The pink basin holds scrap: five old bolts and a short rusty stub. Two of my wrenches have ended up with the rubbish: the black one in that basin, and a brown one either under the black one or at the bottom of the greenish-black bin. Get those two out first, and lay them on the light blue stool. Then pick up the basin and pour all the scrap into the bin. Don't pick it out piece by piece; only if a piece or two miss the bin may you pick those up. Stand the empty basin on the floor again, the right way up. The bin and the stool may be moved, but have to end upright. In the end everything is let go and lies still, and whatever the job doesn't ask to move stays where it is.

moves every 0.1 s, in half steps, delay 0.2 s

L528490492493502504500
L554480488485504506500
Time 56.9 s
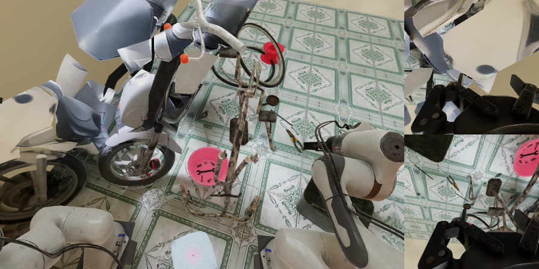C557 R617679353504587549400501506088e590636204 L318646378504589546400501507088e385616252

L570472482480506508500
L582468476476506510494
L585466469474506511494
L588468466474506511495
L592474464473508509500
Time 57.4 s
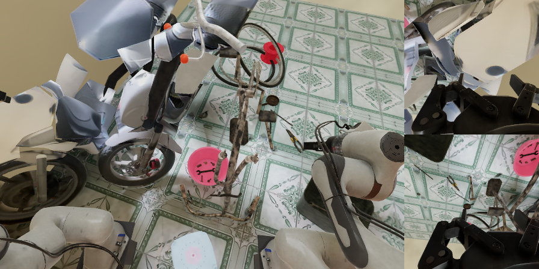C557 R617679353504587549400501506088e590636204 L329644377503592538401498512084e387615252

L592478464473508509500
L589482463473508509500
L590488465475510508494
L590492465475510508494
L591496466477512507495
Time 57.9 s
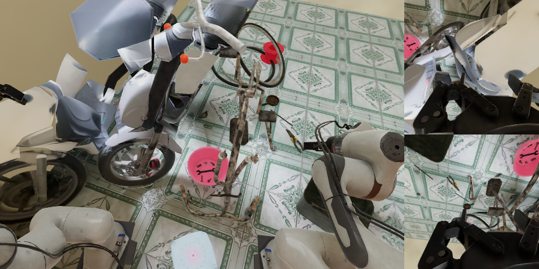C557 R617679353504587549400501506088e590636204 L347641373500597523402495520080e390614253

L591502466479512507500
L593506467479514507500
L593512466480514506500
L593522466482514505494
L593530466483514502494
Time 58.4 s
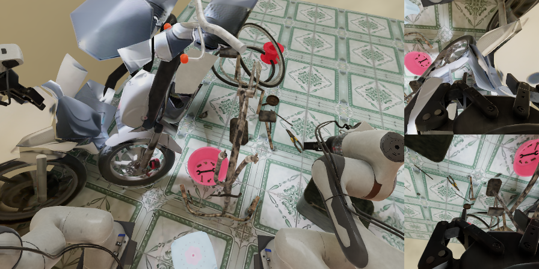C557 R617679353504587549400501506088e590636204 L364642369498600509405496530075e392614253

L594536465483514502495
L594542465484516499500
L597546466487516496500
L594548465487516496500
L592554464488516495494
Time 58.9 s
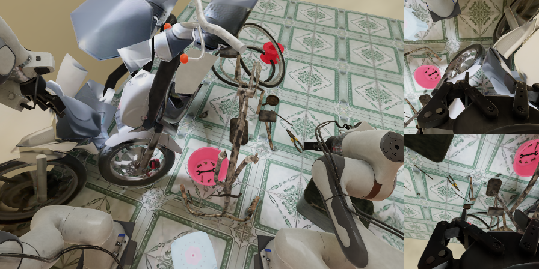C557 R617679353504587549400501506088e590636204 L380648365496600499408497540068e392614253

L591556462490516494494
L589558463492514493500
L586562467494514492500
L584566470496514493500
L582568476498516492500
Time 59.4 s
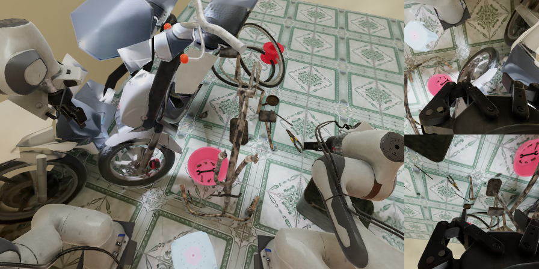C557 R617679353504587549400501506088e590636204 L397659360498599489414504551062e391615252

L581572478500516491494
L579572479500516491494
L578574480500516491495
L575574479502516490500
L575576479502516490500
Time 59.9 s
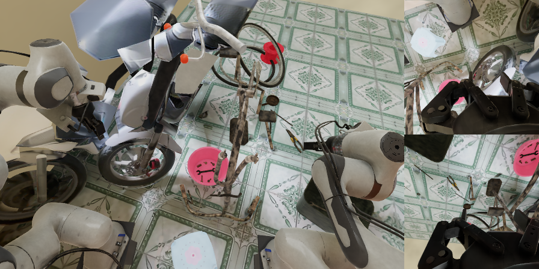C557 R617679353504587549400501506088e590636204 L409670357500599485419508559055e390615250

L573576480503516489500
L573576480503518489494
L571578481503518487494
L570576482503518487495
L569578485503518487500
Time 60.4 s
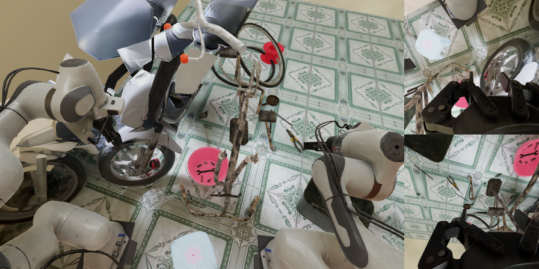C557 R617679353504587549400501506088e590636204 L421684354502599483426513566051e388616250

L569578485505518488500
L570580486503518489500
L569582489503518489500
L569584489503518489500
L568584492503518489500
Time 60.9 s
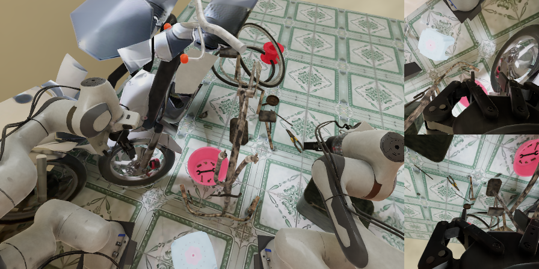C557 R617679353504587549400501506088e590636204 L432698352506598483433516573049e387615252

L568584492503518489500
L568584492503518489500
L566584493503518489500
L566584493503518489500
L567584495503516489500
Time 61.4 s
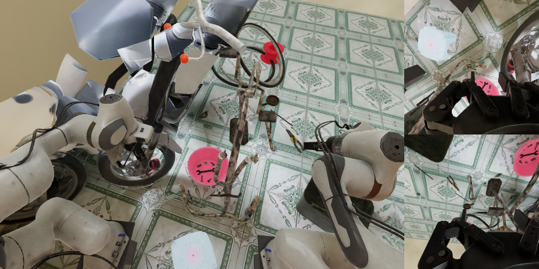C557 R617679353504587549400501506088e590636204 L443714350509598484442518579049e387613257

L565586495502516490500
L565586495503516492500
L566588497503516492500
L566586497504516491500
L549564499503512492500
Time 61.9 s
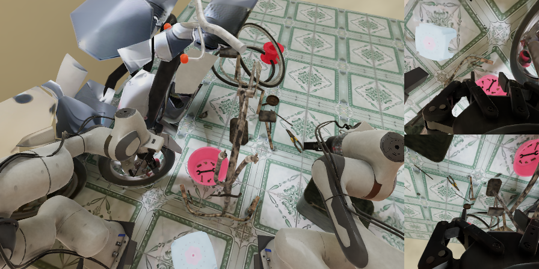C557 R617679353504587549400501506088e590636204 L453729349513598485451520585049e391610267

L545558499503512494500
L541550501503510494500
L541546501503510494500
L538544500503510494500
L534538500502508495500
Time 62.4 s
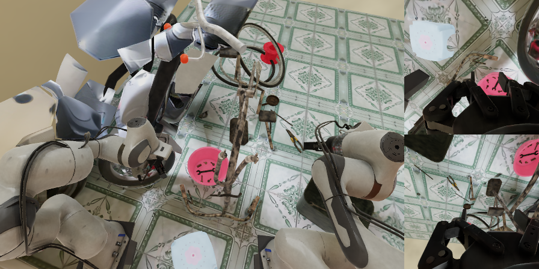C557 R617679353504587549400501506088e590636204 L461741349515598485458520588049e397608278

L530532502503506496500
L528524501503506496500
L529518503503504496500
L529516503502504495500
L527514504502504495500
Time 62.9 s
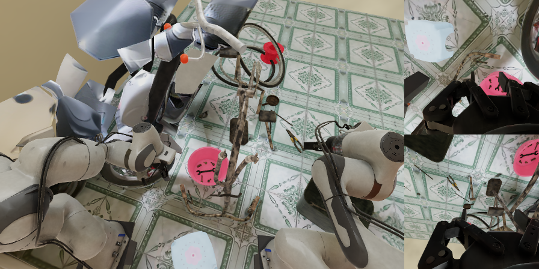C557 R617679353504587549400501506088e590636204 L464747349515598485461520590049e401608284

L527516504502504495500
L525512505503504496500
L522506504
L521502505
L518498504
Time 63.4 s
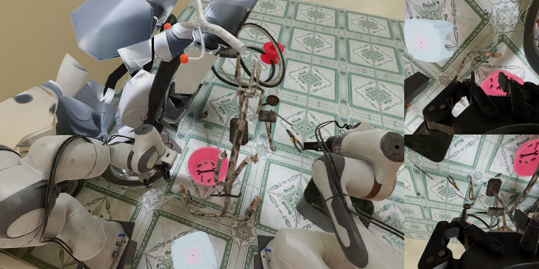C557 R617679353504587549400501506088e590636204 L466750349516598485463520591049e404608287

L518498504
L515498503
L514498502
L510500502
L505500502
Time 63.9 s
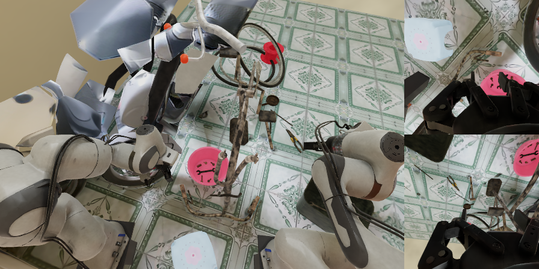C557 R617679353504587549400501506088e590636204 L467750349516598486464519591049e405608288

hold
hold
hold
hold
L509516504504502498500
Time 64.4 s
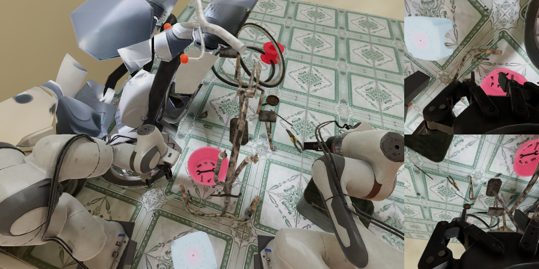C557 R617679353504587549400501506088e590636204 L468750349517598486464519591049e405608289

L520534508504504495500
L535558511507506496500
L543578514509508495500
L549588517510508497500
L554594522510508497500
L555594528510508497500
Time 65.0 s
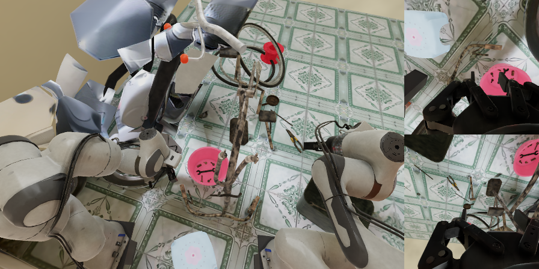C557 R617679353504587549400501506088e590636204 L473757351520597490467516593049e411610294

L557594531510510497500
L557592536509510500500
L558592538509508500500
L557590540509508500500
L557588545510508502500
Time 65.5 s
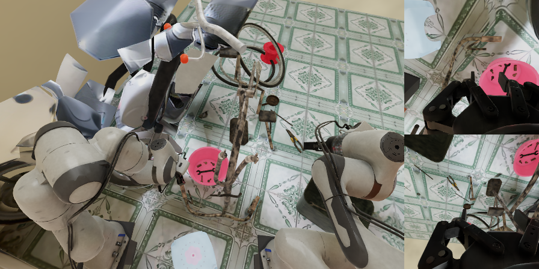C557 R617679353504587549400501506088e590636204 L482772355522598496472510596049e427617308

L554588548508506503500
L554586553508506503500
L556582556507506505500
L557580558506508508500
L555578564507508510500
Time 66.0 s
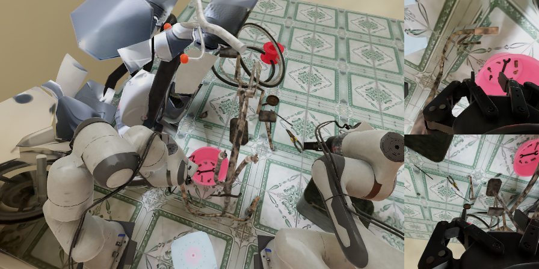C557 R617679353504587549400501506088e590636204 L491787361520598500476505597049e440629320

L556574568506504512500
L555570571503504514500
L553566572499502516500
L554558578498502517500
L554552582496502518500
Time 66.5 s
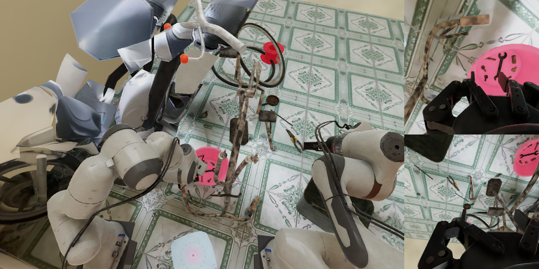C557 R617679353504587549400501506088e590636204 L500800372514599504481499598049e453643323

L552546583497502520500
L537534562497502515500
L532526558496500513500
L527520551495500512500
L523512553495500512500
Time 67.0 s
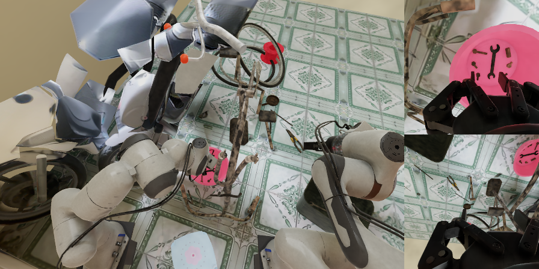C557 R617679353504587549400501506088e590636204 L510808384507600503483498599049e463655322

L520508551495500512500
L516506544497498511500
L509506534497498511500
L505504527496498509500
L501504524497498508500
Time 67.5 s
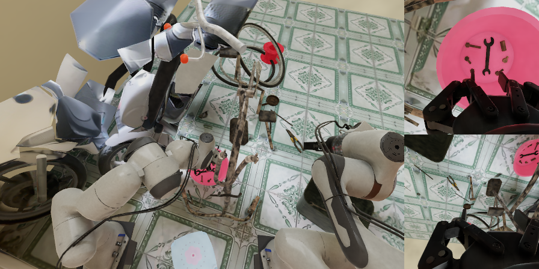C557 R617679353504587549400501506088e590636204 L516810391504600501484499599049e465663324

L499502525497498508500
L497500524497498508500
L497500524497498508500
L493498522497498508500
L490498516497498506500
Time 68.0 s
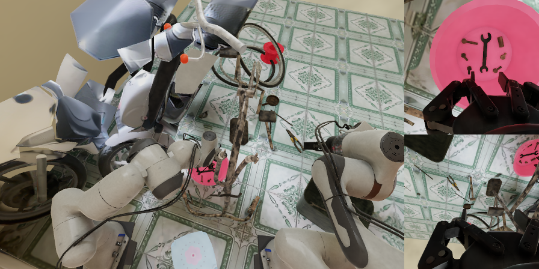C557 R617679353504587549400501506088e590636204 L518811395503600501484499599049e466667325

L486496512497498506500
L485496510497496506500
L484496508495496507500
L484494508495498507500
L487494509497498506500
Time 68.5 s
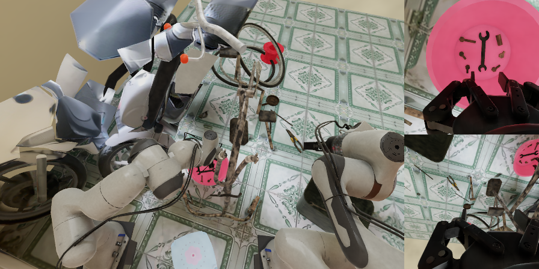C557 R617679353504587549400501506088e590636204 L519812396503600501485499599049e466668325

L490496507
L495498503
hold
L502500495
L502500495
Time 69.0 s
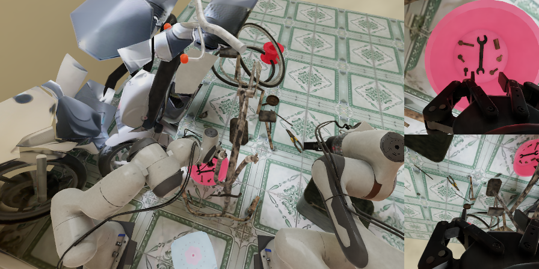C557 R617679353504587549400501506088e590636204 L517811398500600500483500599049e466668326

L503500496
L503500496
hold
hold
hold
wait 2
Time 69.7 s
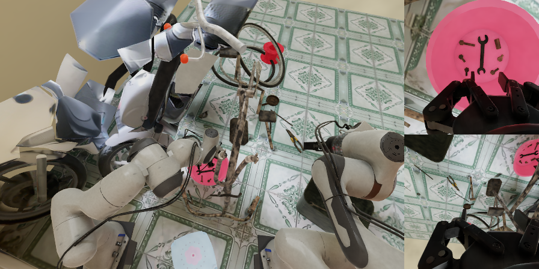C557 R617679353504587549400501506088e590636204 L518811397500600499484501599049e466669326

L496530502
L495560503499500503500
L496576505
L497594508500500504500
L500602513500500504500
L504598516502500504500
L507588517
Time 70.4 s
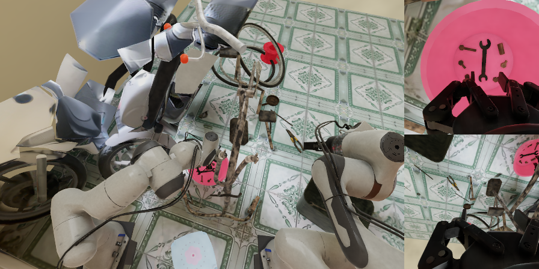C557 R617679353504587549400501506088e590636204 L515821396496600499484501599049e467675327

L510578515
L513566516
L514558513
L514548513
L513542511
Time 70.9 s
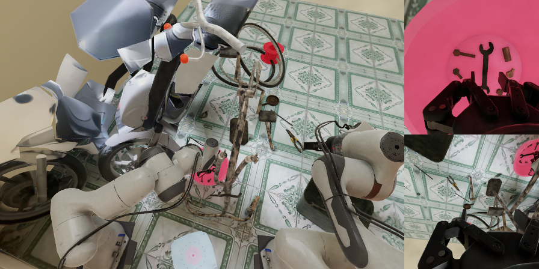C557 R617679353504587549400501506088e590636204 L514835396493600499484500599049e468689328

L512530510
L511526508
L510522506
L510518506
L509518504
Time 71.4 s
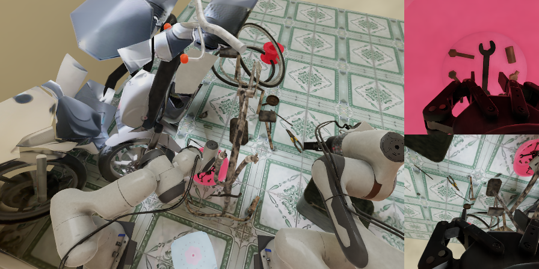C557 R617679353504587549400501506088e590636204 L515841397493600500484499599049e467696329

L509518504
L507518505
L506518503
L506518503
L506516503
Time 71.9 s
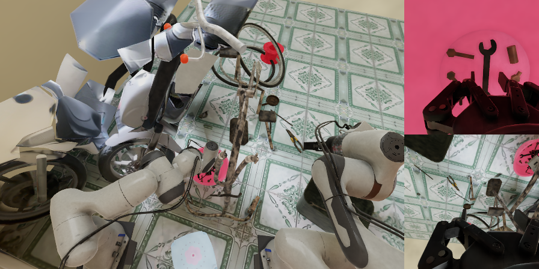C557 R617679353504587549400501506088e590636204 L515844397494600500484499599049e466699329

L506512503
L506510503
L506506503
L506504503
L505504502
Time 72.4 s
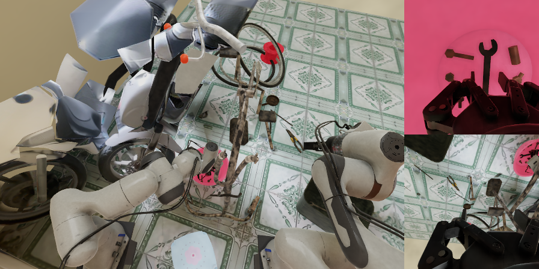C557 R617679353504587549400501506088e590636204 L515846398494600500484499599049e466701330

L505504502
L505504502
hold
hold
hold
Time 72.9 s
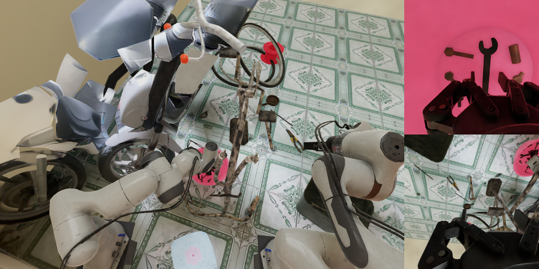C557 R617679353504587549400501506088e590636204 L516846398495600500484500599049e465701330

hold
hold
hold
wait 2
L497498499499500503460
L497498499499500503460
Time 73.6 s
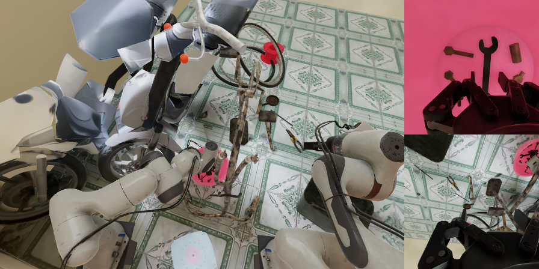C557 R617679353504587549400501506088e590636204 L516847398495600499483500599049e465702331

L498498501501500502460
L499498503501500502465
L499498503501500502468
L499498503501500502468
L499498503501500502468
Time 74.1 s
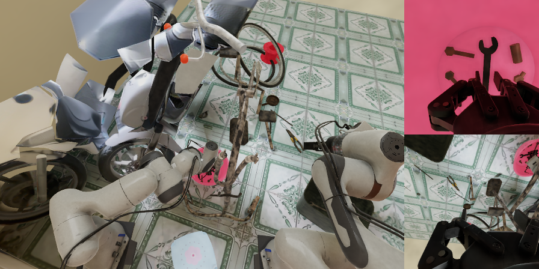C557 R617679353504587549400501506088e590636204 L516847398495600498484501599032e465702331

hold
hold
hold
hold
L500480500
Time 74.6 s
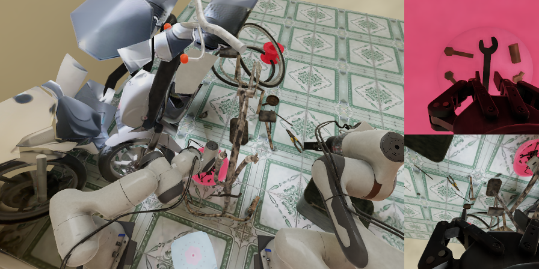C557 R617679353504587549400501506088e590636204 L516846398494600499484500599032e465702331

L500458500
L499414498
L497372495
L488344472500498496490
L476330449498500492490
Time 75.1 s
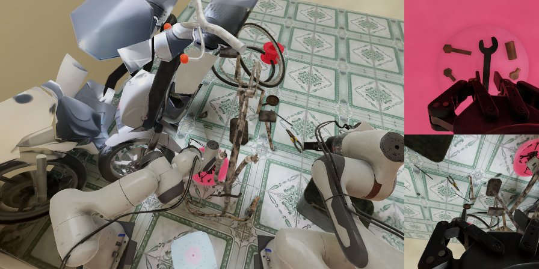C557 R617679353504587549400501506088e590636204 L517843400494600500484499599032e466699330

L471370443498502492490
L456384419499504489490
L449394402499504485490
L438396388501504484490
L428390382500504482490
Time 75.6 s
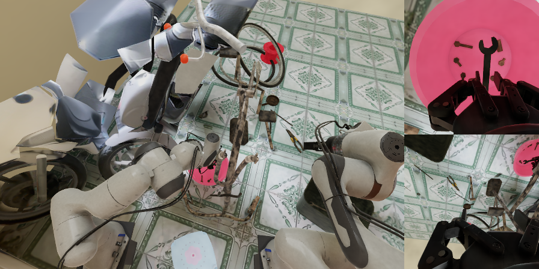C557 R617679353504587549400501506088e590636204 L517821397497600501483498598032e467676328

L439408403500504487490
L443420421499504489490
L452434437500504491490
L465450458500502491490
L474464468501502493490
